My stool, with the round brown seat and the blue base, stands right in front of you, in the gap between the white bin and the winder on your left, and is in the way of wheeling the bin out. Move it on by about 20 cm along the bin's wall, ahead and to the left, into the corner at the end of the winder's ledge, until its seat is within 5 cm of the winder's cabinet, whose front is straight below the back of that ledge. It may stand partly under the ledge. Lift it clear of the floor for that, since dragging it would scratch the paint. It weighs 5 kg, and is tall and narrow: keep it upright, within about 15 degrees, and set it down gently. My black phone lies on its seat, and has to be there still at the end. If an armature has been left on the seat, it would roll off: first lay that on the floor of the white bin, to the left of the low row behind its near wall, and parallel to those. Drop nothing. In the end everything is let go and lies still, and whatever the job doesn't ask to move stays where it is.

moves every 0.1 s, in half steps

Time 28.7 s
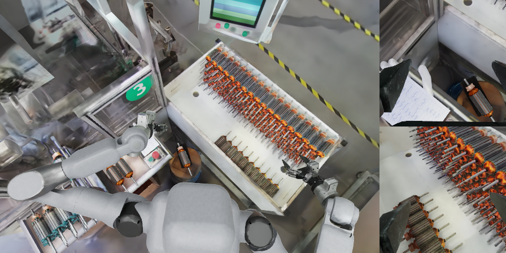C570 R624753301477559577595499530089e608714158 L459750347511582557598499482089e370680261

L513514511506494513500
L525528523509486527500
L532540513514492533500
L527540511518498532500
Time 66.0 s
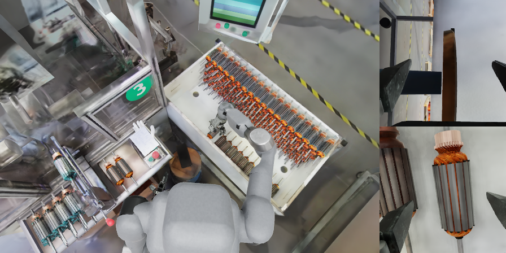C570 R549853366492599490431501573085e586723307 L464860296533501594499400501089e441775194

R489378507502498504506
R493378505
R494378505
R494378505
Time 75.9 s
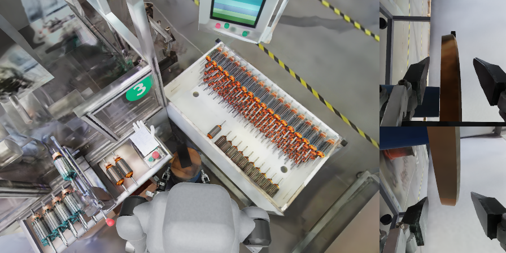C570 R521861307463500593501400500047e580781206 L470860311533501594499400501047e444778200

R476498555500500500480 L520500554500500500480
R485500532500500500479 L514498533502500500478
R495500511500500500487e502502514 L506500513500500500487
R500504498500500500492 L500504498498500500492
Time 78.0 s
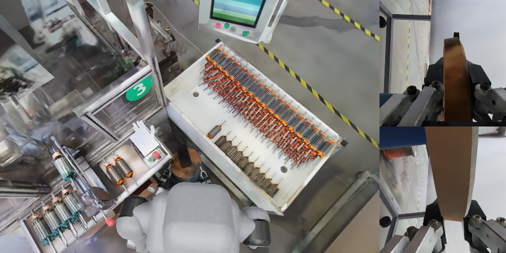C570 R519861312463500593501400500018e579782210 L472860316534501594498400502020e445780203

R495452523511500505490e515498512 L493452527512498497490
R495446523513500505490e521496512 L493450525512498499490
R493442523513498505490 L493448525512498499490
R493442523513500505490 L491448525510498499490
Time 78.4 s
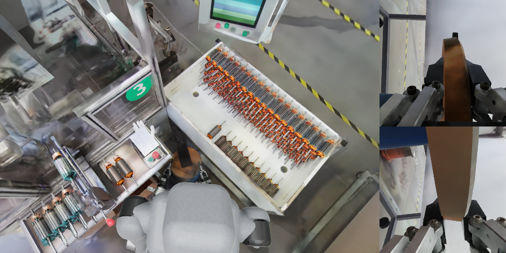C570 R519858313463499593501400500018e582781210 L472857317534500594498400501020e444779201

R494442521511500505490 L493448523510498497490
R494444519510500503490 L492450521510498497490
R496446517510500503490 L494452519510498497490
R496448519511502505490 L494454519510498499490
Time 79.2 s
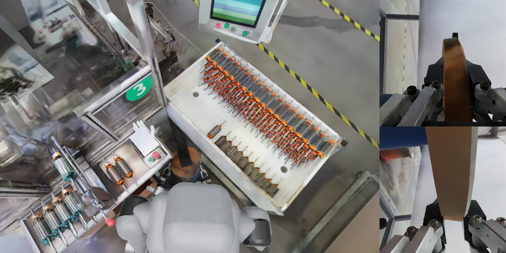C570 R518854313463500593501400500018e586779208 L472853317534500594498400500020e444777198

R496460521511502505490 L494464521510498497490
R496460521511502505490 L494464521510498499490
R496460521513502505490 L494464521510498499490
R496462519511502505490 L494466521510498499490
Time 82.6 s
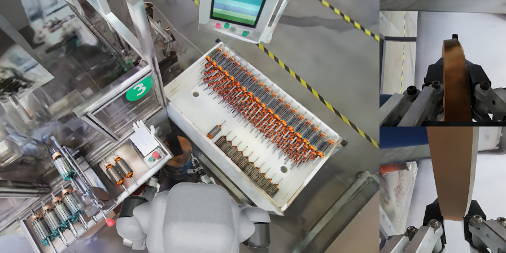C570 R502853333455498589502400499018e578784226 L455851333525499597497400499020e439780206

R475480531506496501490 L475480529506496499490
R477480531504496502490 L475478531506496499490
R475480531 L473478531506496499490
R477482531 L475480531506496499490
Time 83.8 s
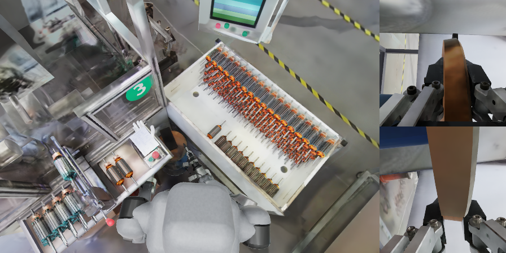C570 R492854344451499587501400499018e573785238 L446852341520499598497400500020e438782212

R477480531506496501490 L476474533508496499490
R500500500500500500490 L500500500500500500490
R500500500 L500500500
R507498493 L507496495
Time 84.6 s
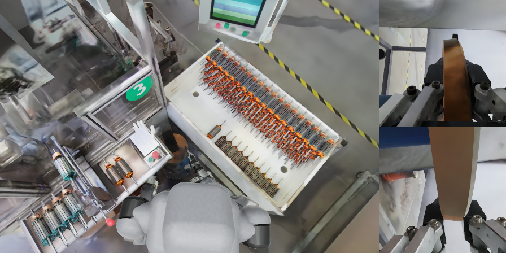C570 R496858339450502587500400502018e575784236 L449856337520502598498400503020e440782211

R511476491 L515474494506500499490
R511476491 L518474496506500499490
R513478490 L518476496506500499490
R513476488 L518476496506500499490
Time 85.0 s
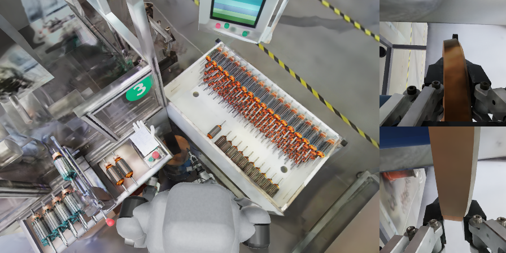C570 R499857336450502587499400502018e579784233 L452856334520503598498400503020e441781208

R511476489506500503490 L520474496506500499490
R511476489506498503490 L518474496508500499490
R511476489 L518474498508500499490
R503476494e513496492 L512476503506500499490
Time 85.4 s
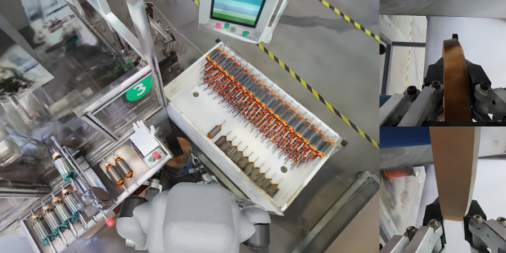C570 R503857333450502587499400502019e582783231 L456856331520502598498400503020e443780205

R494476501 L503476508
R489476507 L498476514506500499490
R487476510 L496474519508498499490
R485476514 L494476521506498499490
R482476516 L491476523506498499490
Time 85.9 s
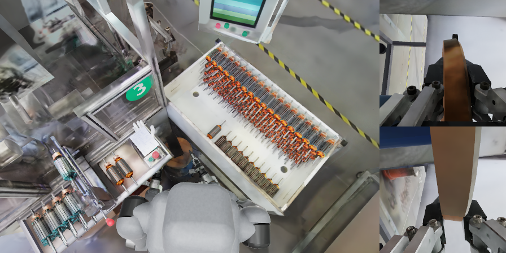C570 R503857332450502587499400502019e582783231 L456856330520502598498400503020e443780205

R478476521 L487474528508498499490
R476476523 L485476530508498499490
R473476525 L482476532506498499490e484504516
R471478525 L481476530506498499490e483504514
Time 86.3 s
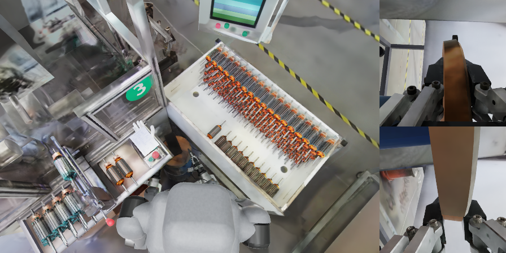C570 R500856335450501587500400501019e581783232 L453855333519502598497400502020e441781207

R471480527502496504490 L481476530506500501490
R475480527e493500527 L483478532506500499490
R475480529 L483478532506498499490
R473480527 L483478530506498499490
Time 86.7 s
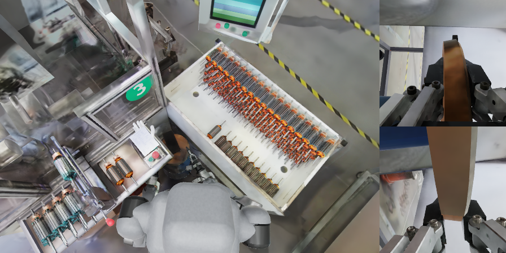C570 R497856338449501586500400502018e579784236 L450854336518501598498400502020e440781209

R473480527 L481478530506498499490
R473482527 L483478530506498499490
R473482527504498502490 L483478532506498499490
R473480529 L483476532506498499490
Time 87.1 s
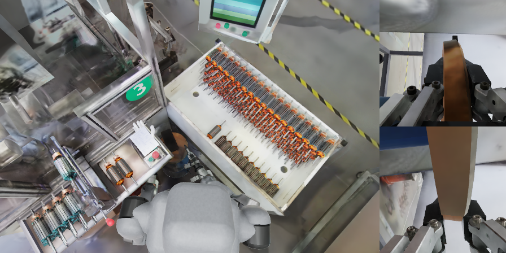C570 R494856341449501586500400501018e577784238 L447854339517501598498400501020e439782210

R473480529504496502490 L483476532506500499490
R473480527504496504490 L482476532508500499490
R473480527 L482476532508498499490
R471478525 L479474531508498499490
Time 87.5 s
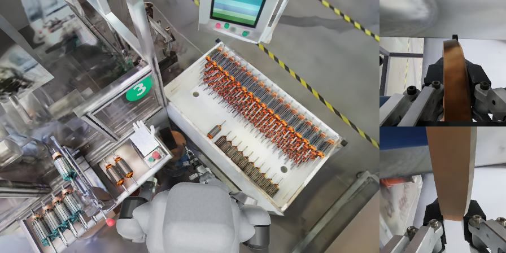C570 R491856345447501585500400502018e574784241 L445855342517501599498400501020e438782213

R471478527504498504490e483498532 L480470533508498499490
R469478528504498504490e484496534 L478470533508498501490
R471476527506498501490 L480470533508498499490
R473476527506498503490 L482470534508498499490
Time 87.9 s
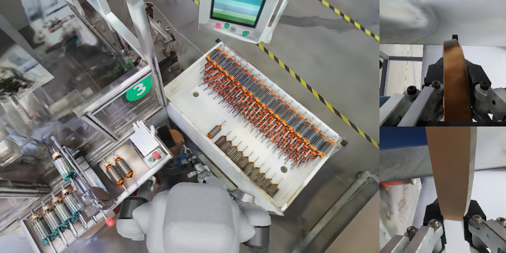C570 R488855348447501585500400501018e571784245 L442854344516501599498400501020e437783215

R475478527504498504504 L482472532508498499490
R475480525 L483474532508498499490
R476482523 L485476530508498499490
R474484521 L483476526510498499490
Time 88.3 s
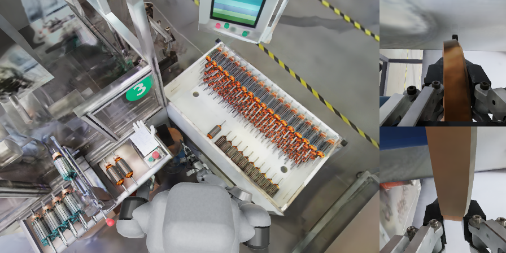C570 R486856351447501585500400501018e568784248 L439855347515500599498400501020e437783218

R476484519 L485476526510498499490
R480484516502498502500 L487476526510500499490
R482486516e490496521 L491476523510500501490
R481490514 L491478523510498501490
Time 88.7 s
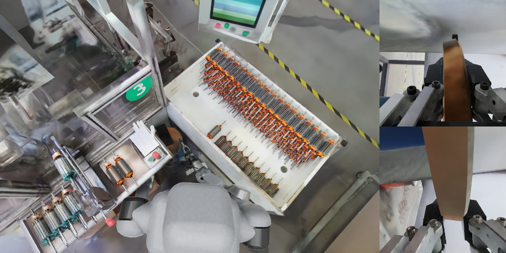C570 R484857353446502584499400502018e566783250 L438857349515500599498400500020e436784222

R483492512502498502505 L492478521510498499490
R487494510 L494478521510500499490
R489494509500498502500 L496478521510500499490
R489494507 L496478519510500501490
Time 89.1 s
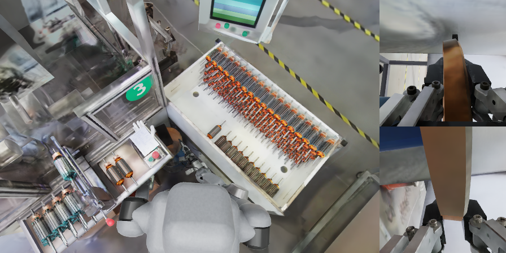C570 R484859353446503584499400502019e564783251 L437859349515499599498400500020e436785224

R489494509 L496478519510500501490
R489496509500500500500 L496478521510500499490
R489498509 L496480519508498499490
R489500507498500500500 L496484519
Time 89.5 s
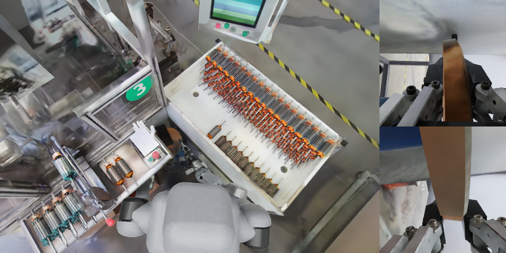C570 R484860354446503584498400503019e563783252 L437860349515498599498400499021e437785227

R492506503 L497490512504500502490
R494508499496498498500 L497494508500500502490
R495510494e507498507 L498498504
R495512493 L498498504
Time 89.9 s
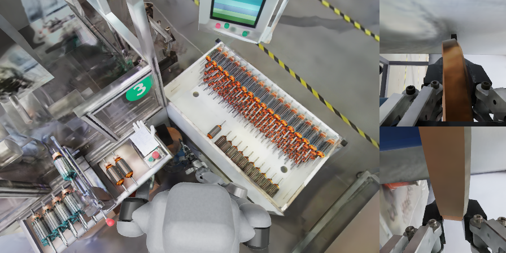C570 R484860354446504584498400504019e563783252 L438860349515498599498400499021e437785228

R495514493 L498502502
R497516492496498496500 L498504500498500500490
R499520490494500497500 L498508498e507500493
R499520488494500497500 L498510496496500500490
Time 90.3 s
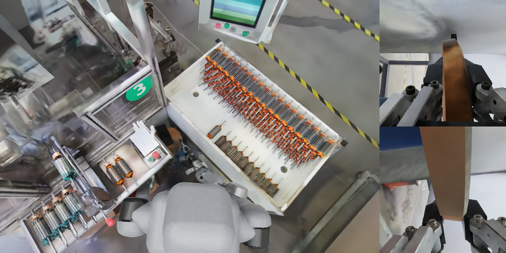C570 R485860354446504584498400503019e563783253 L438860349516498599498400498021e437785228

R497520488494498497500 L496510496
R497520490494498499500 L496510496
R497520490494498499500 L496510498
R497520490494498497500 L496510498
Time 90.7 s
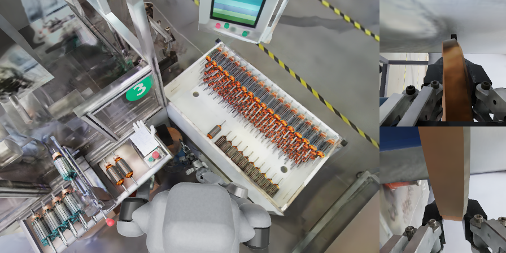C570 R485860354446504584498400504020e564783253 L438860349516498599498400499021e438785228

R497520490494498497500 L496510498
R497518490 L496510498
R497518490 L498508498
R499518490 L498508498
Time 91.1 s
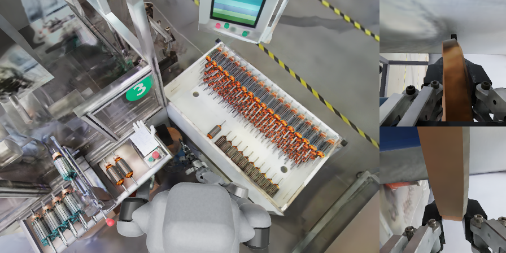C570 R484860354446505584498400504020e564783253 L438860349515498599498400499021e438785228

R503518488 L502508496
R506518485 L507508493
R510518485 L511508493
R512516485 L511508493
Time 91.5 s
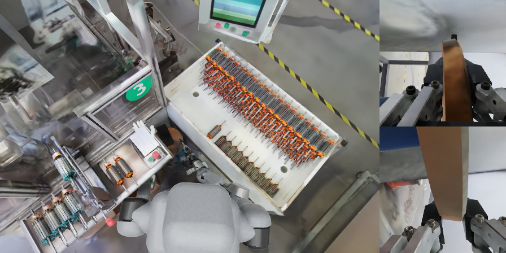C570 R486861353446506584497400505021e565783252 L439860349515498599498400499021e439785227

R507516487498500498514 L507508493498500502514
R503514488 L501508494
R499514490496500498496 L500508496
R507518493496500496492 L504510496496500500493
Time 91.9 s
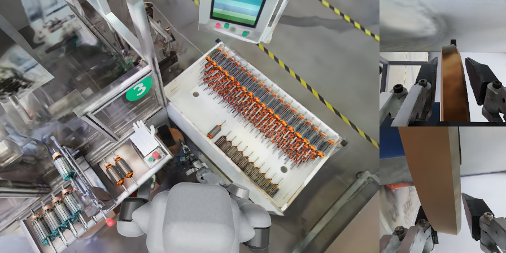C570 R485860352446505584498400505030e565783252 L439860349515498599499400498032e439785227

R511518495498500496492 L504510496496500498489
R511512495 L503508494498500498491
R510514497 L503508494
R510512497 L504506496
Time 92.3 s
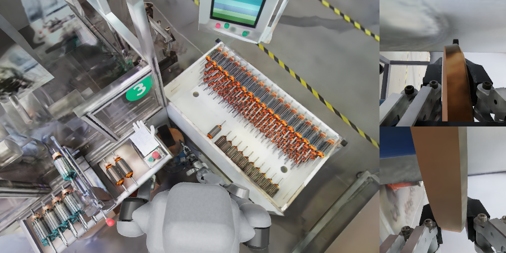C570 R485861352445506584498400505023e566783252 L439861348515499599498400499022e439785227

R508510497
R506508497
R504508498
R504508498
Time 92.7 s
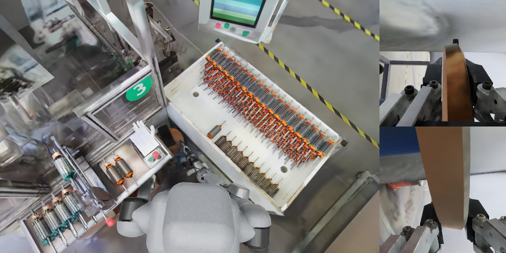C570 R486862352445506584497400505022e566783252 L439861348515499599498400499022e439785227

R504506498498500500523 L502502500500500500523
R504506500498500500523 L502502500500500500523
R502502500500500500517 L500498502500500500517
R498498502500500500505 L496494502500500502505
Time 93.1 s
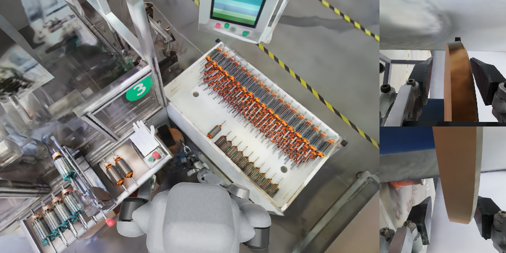C570 R487863351446507584497400506043e566783252 L440861348515500599498400500044e439785227

R496496502 L496496502
R496494502
hold
R516494478500500500523 L495496472500500500523
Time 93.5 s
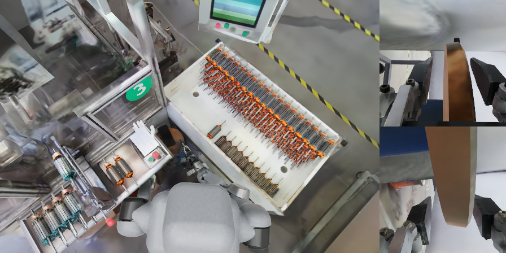C570 R486862351446507584497400506046e567783251 L440861348515499599499400500047e439785225

R528490461500500500523 L492494451500500500523
R531494450500500500517 L492496445500500500517
R515496468500500500505 L495496470500500500506
R507494475 L496494478
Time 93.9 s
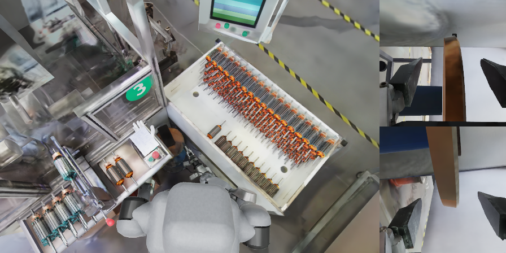C570 R491861345446506584497400506066e575783246 L439860339515500599499400500066e438784219

R509494477 L495492476
R513498472 L495496472
R511498477 L496496478
R508498481 L496494486
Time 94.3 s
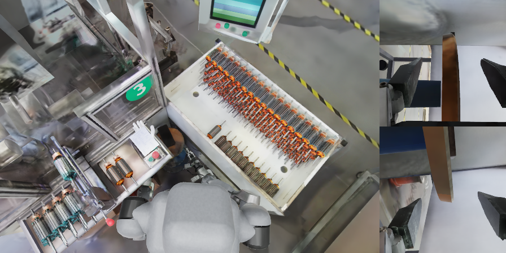C570 R494860341446506584497400506066e579782244 L438860335515500599499400500067e438783215

R506498485 L497494488
R505498487e514496502 L497496488
R505498489 L497496488
R501496490 L497496490
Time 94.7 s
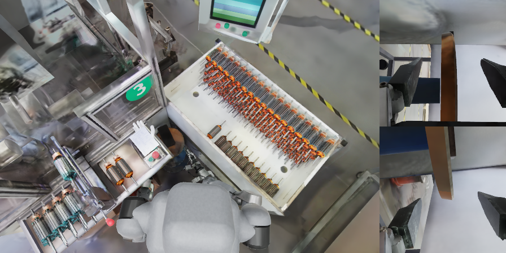C570 R495860338446507584497400506066e581782243 L438859332515500599499400500067e438782213

R505496491 L497496490
R503496492 L499496492
R501498494 L500498496
hold
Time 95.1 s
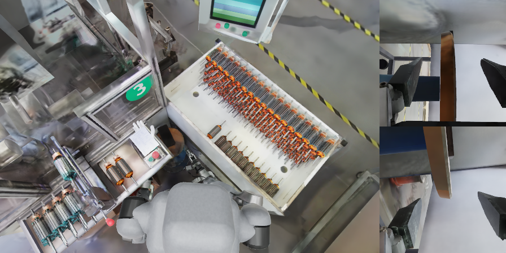C570 R495859338446507584497400506066e582782243 L438859331515500599499400500067e438782212

hold
hold
hold
hold
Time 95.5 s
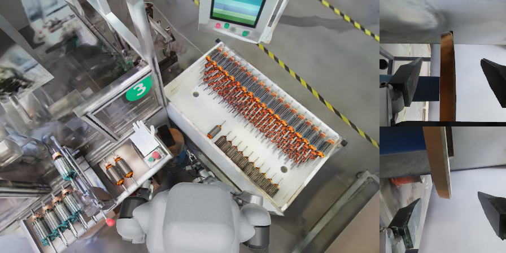C570 R495859337446507584497400506066e582782243 L437859331515500599499400500067e438782212

hold
hold
hold
hold
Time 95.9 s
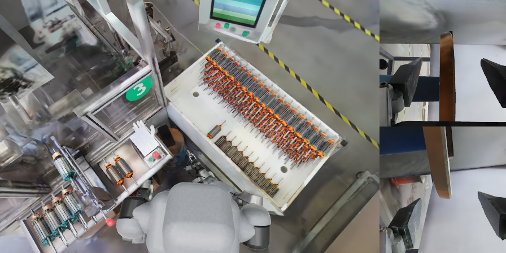C570 R495859337446507584497400506066e582782243 L437859331515500599499400500067e438782212

hold
hold
hold
hold
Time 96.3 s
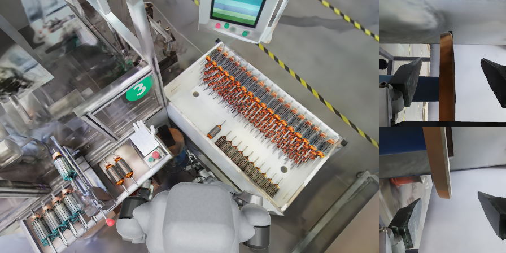C570 R495859337446507584497400506066e582782243 L437859331515500599499400500067e438782212

done
